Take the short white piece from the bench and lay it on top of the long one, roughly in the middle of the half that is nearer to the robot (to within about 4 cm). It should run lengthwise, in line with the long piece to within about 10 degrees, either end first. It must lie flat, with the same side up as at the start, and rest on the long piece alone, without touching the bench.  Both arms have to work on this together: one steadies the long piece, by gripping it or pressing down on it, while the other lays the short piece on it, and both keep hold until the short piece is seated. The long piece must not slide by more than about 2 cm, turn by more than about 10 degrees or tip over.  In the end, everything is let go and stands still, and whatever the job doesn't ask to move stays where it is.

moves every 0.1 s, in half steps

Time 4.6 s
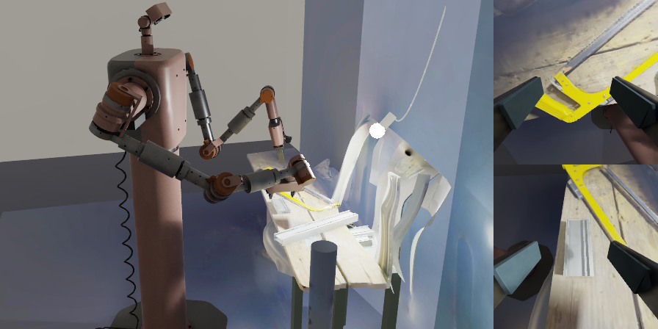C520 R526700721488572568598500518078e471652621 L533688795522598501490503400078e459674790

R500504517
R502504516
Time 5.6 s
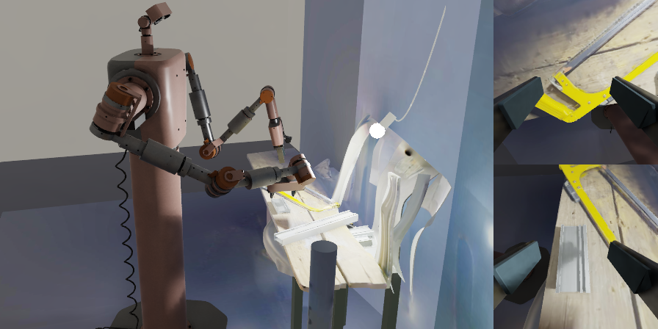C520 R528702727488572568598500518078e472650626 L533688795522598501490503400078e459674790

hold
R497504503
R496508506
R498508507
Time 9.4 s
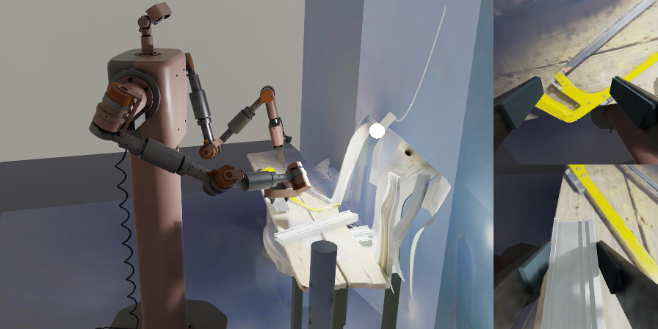C520 R525709731488572568599501517049e470651630 L533688795522598501490503400078e459674790

R514468456502522499490
R516472445501528497490
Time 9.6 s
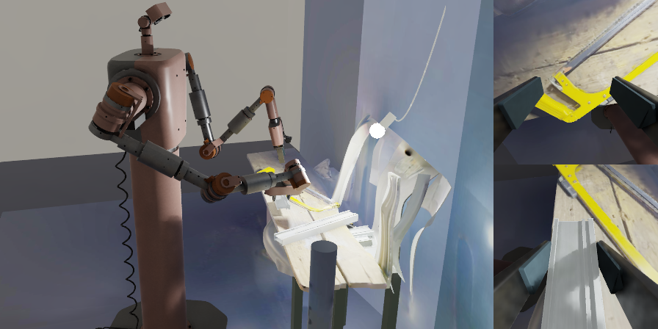C520 R527705726494572570600501507049e468655623 L533688795522598501490503400078e459674790

R516480439499532498490
R517484436499534498490
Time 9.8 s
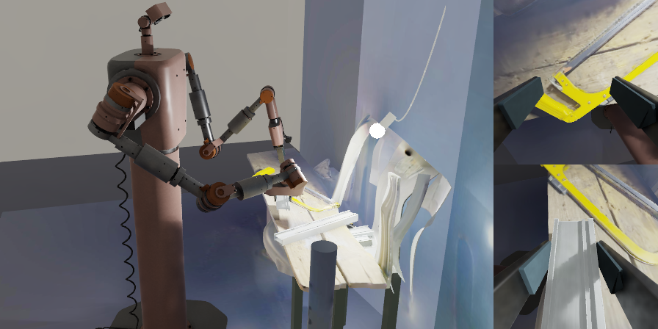C520 R529703720503572570600501495049e465659615 L533688795522598501490503400078e459674790

R517488436501534497490
R518490434501536497490
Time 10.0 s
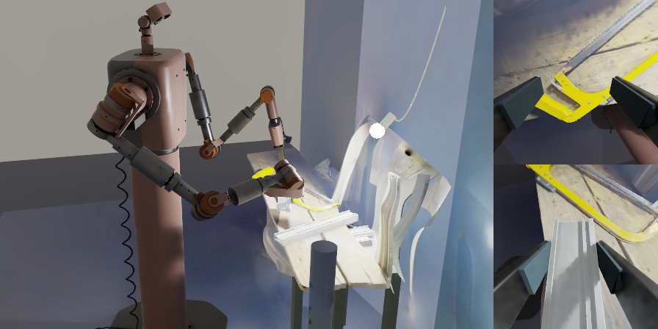C520 R530702713512571569598501481049e461662608 L533688795522598501490503400078e459674790

R518492434499536498490
R516494434499534498490
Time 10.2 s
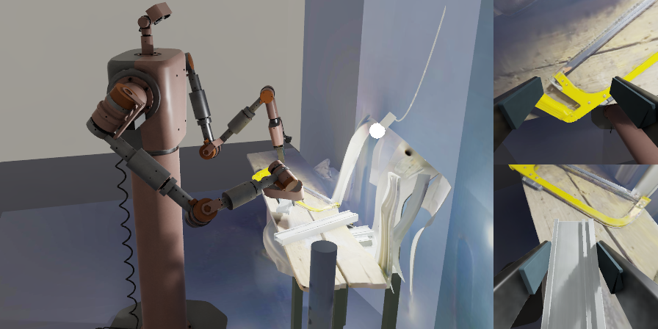C520 R532701707522572566595501468049e457665603 L533688795522598501490503400078e459674790

R516494434499534498490
R516496434499534498490
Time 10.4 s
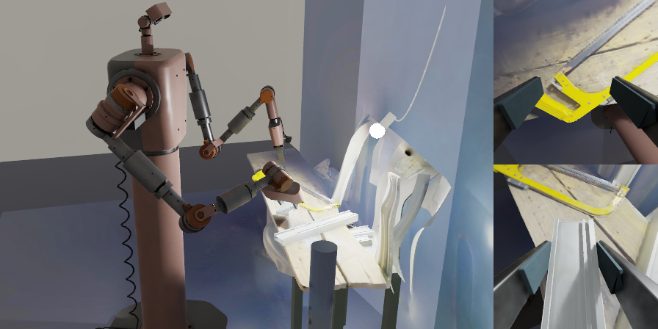C520 R534701700530572563590501456049e453667599 L533688795522598501490503400078e459674790

R519496435499534498490
R516500434499534498490
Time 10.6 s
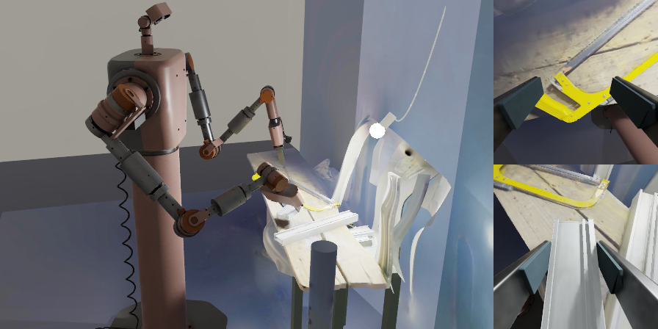C520 R536700693538572558583501444049e450669596 L533688795522598501490503400078e459674790

R516500434499536498490
R517502436499534498490
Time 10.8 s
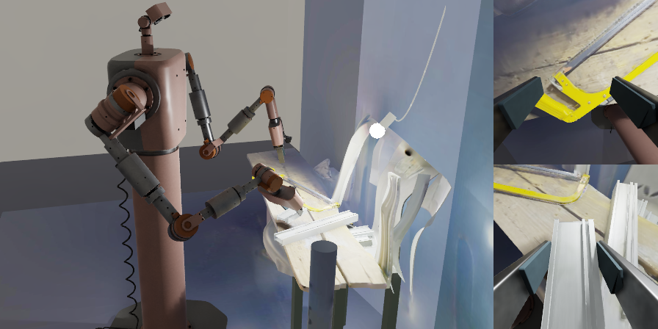C520 R538701687546572553575501434049e446671594 L533688795522598501490503400078e459674790

R515502443499530498490
R509502460500520500490
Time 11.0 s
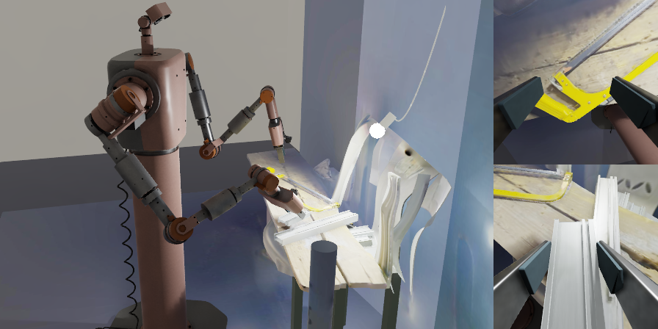C520 R539701681551571548568500427049e443672593 L533688795522598501490503400078e459674790

R505502468500516500490
R508502469500516500490
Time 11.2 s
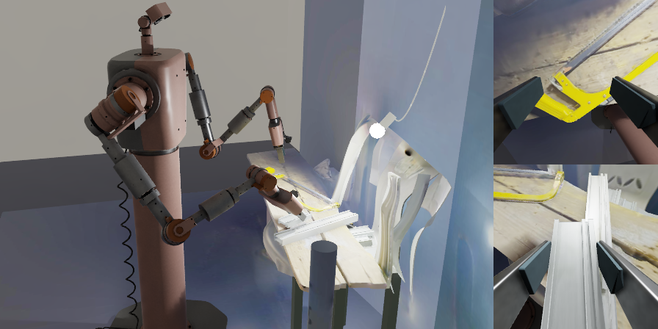C520 R540701678554571545563501423049e441673593 L533688795522598501490503400078e459674790

R507502474497514499490
R505502479499512498490
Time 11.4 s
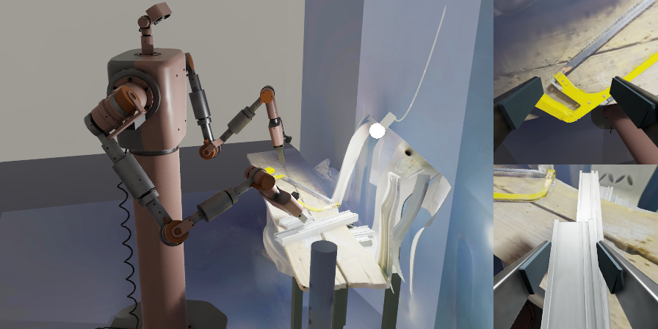C520 R540701675556572541559500419049e440673593 L533688795522598501490503400078e459674790

R503502486500508500490
R502504489
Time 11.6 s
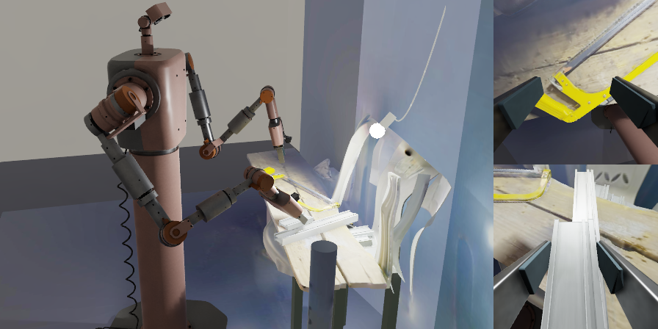C520 R541702674557572540557500418049e439673593 L533688795522598501490503400078e459674790

R503504490
R502504489
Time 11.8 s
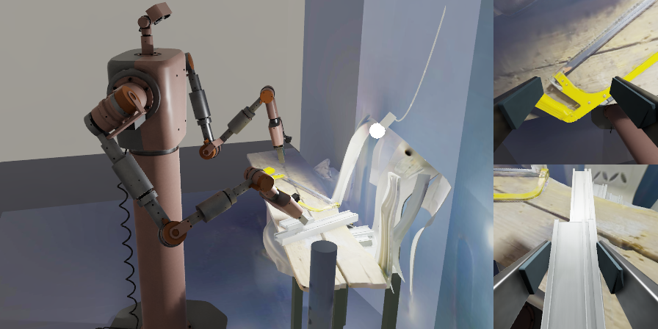C520 R541702673558572540557500418049e439673592 L533688795522598501490503400078e459674790

R502504489500502500490
R504506488
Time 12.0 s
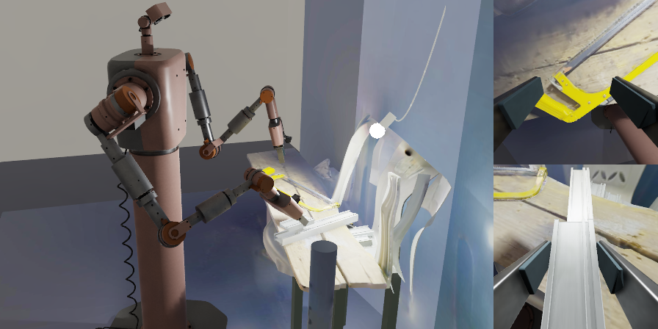C520 R541702672558572539557500418049e439673592 L533688795522598501490503400078e459674790

R504504492
hold
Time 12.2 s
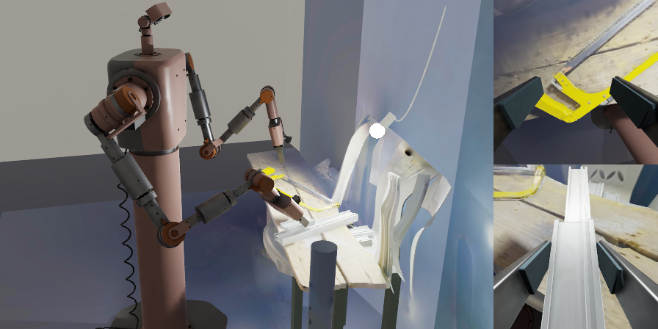C520 R542703671558572539556500417049e439673591 L533688795522598501490503400078e459674790

hold
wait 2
L509500490499504498500e504498499
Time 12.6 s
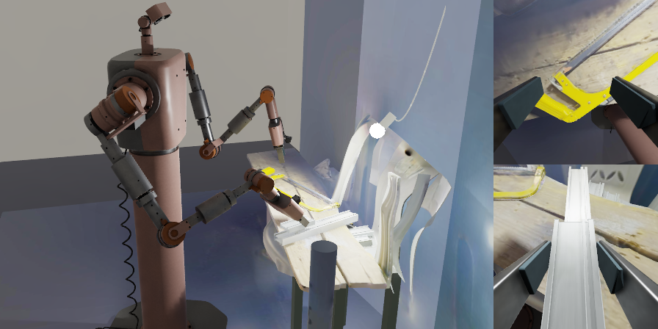C520 R542702671558572539556500417049e439673591 L533688795522598501490503401078e459674790

L537502463498512494500e511494496
L569506423497524491500e523490493
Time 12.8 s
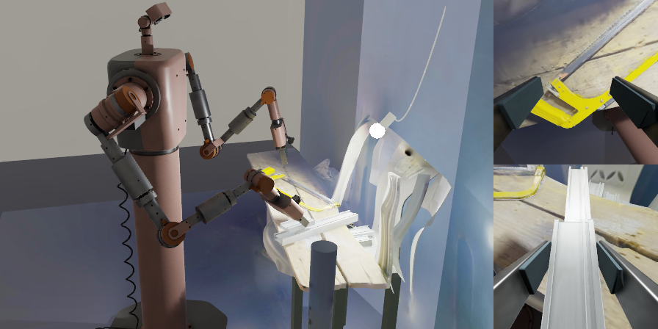C520 R542702671558572539556500417049e439673591 L538689790525597499485502401078e461673789

L593506382495536487500e533484490
L605508346494544483500e540478487
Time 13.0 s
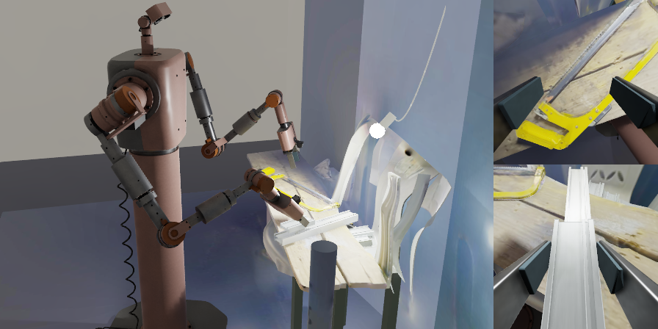C520 R542702671558572539556500417049e439673591 L548690776529595493471501404078e464671788

L604512314491548482500e544474486
L591516291489552483500e549470482
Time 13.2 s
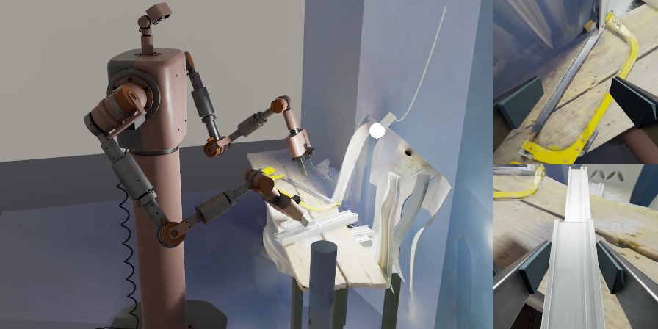C520 R542702671558572539556500417049e439673591 L559691756534593483454501411078e469669787

L571520279487552483500e551466481
L549528283488546485500e549464482
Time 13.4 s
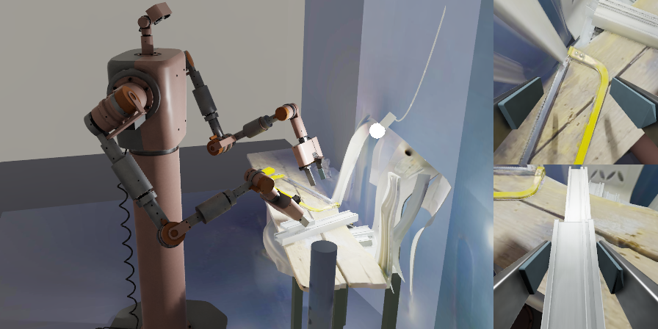C520 R542702671558572539556500417049e439673591 L566693733535589473439500421078e474665785

L528534295489542487500e548462480
L514536320489538489500e544462481
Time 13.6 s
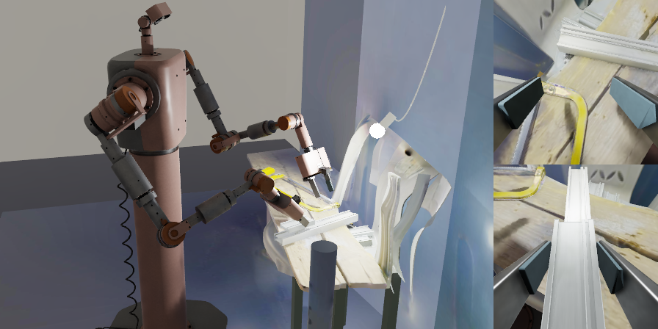C520 R542702671558572539556500417049e439673591 L568697712535586463428499431078e479661783

L504538351490530491500e541464483
L498540381493524494500e534468483
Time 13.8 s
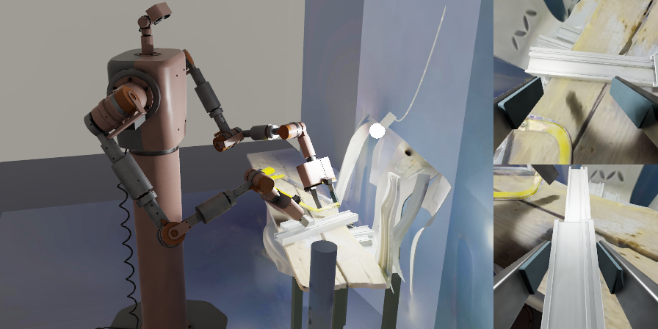C520 R542703671558572539556500417049e439673591 L569701697533584457421499439078e483658781

L498534413496518495500e529472485
L500526442496510495500e520478490
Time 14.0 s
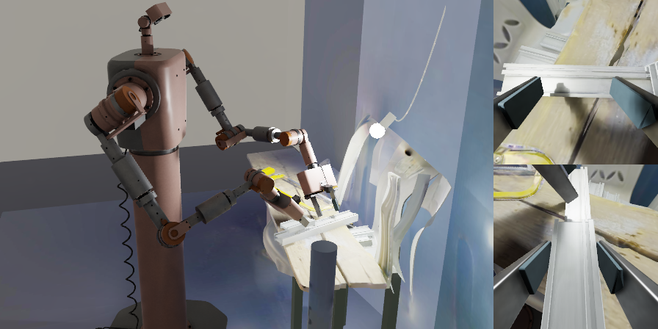C520 R542703671558572539556500417049e439673591 L568704689532582453418500443078e485655780

L501516470497506497500e511488496
L500506489e505494496
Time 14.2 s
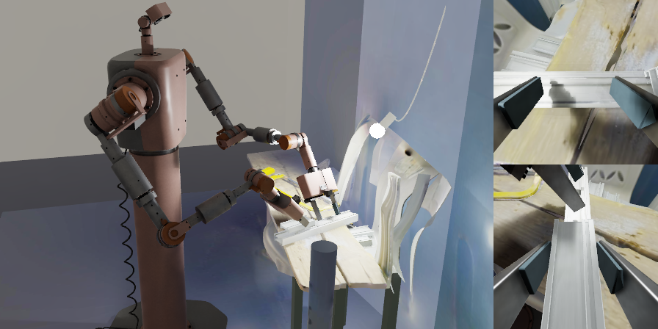C520 R542703671558572539556500417049e439673591 L568706686532582452417500445078e486654779

hold
hold
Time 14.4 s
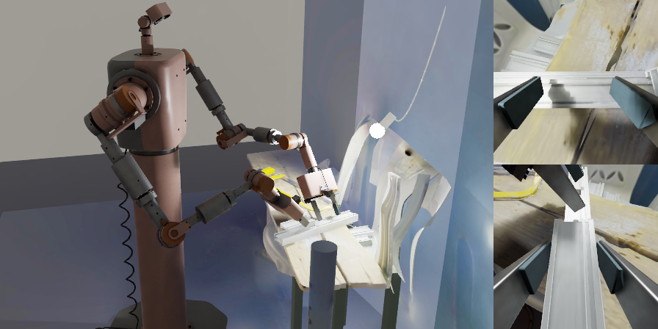C520 R542703671558572539556500417049e439673591 L568706686532582452417500445078e486654779

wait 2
L500502500
L500504500
L500504500e520486520
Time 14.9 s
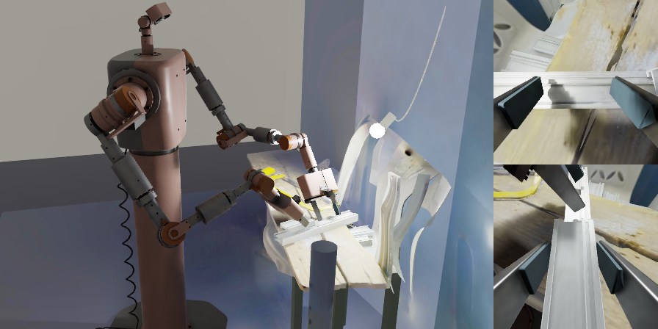C520 R542703671558572539556500417049e439673591 L568706686532582452417500445078e487654780

L500506500e526482524
L501506502
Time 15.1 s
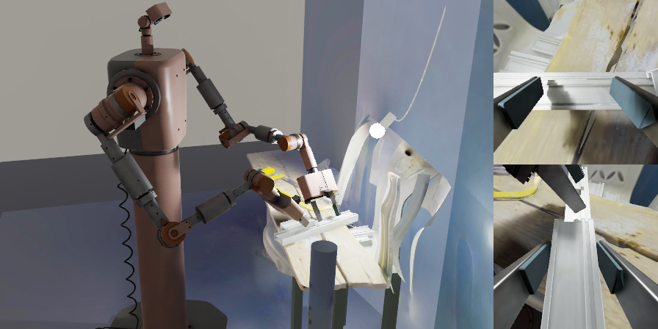C520 R542703671558572539556500417049e439673591 L568706686532582452416500445078e489652782

L501506502
L500506500
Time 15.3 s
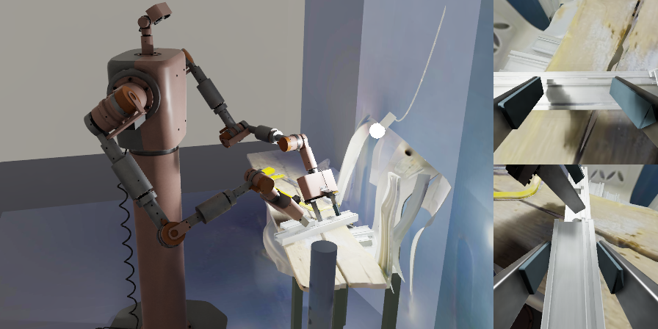C520 R542703671558572539556500417049e439673591 L569707686532582452416500445078e489652783

L500506500e518484515
L500504500e522482518
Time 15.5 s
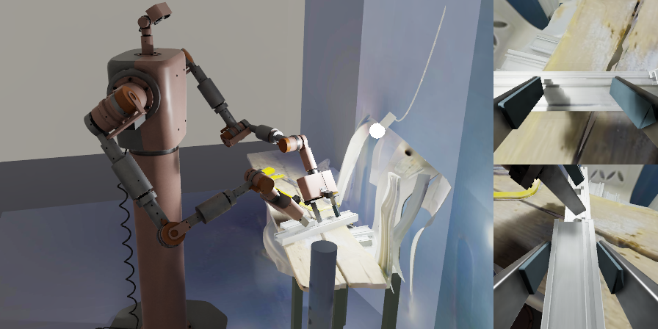C520 R542703671558572539556500417049e439673591 L568707686532582452417500445078e490651784

L501506502
L501506502
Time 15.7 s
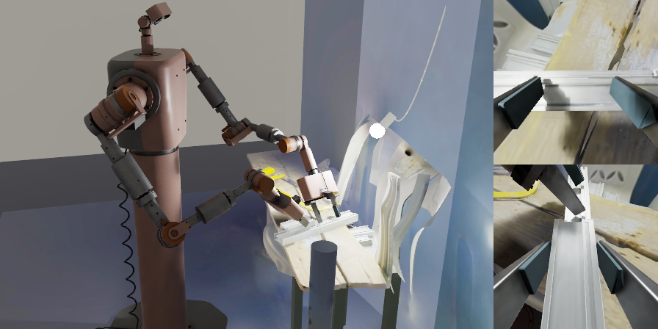C520 R542703671558572539556500417049e439673591 L569708686532582452416500445078e491650785

L498506501
L500506500
